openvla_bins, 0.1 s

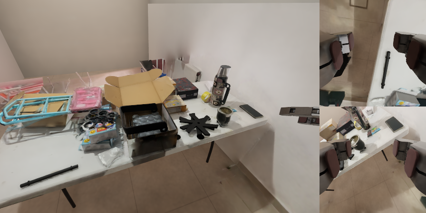R 624 44 716, -23 2 97, 90 38 21, 101. L -628 308 517, -2 83 56, -48 -50 72, 101. Base. Camera 1364, 2 -83 -55

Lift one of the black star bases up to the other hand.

128 128 128 128 128 128 255 128 128 128 128 128 128 252 125 131 128
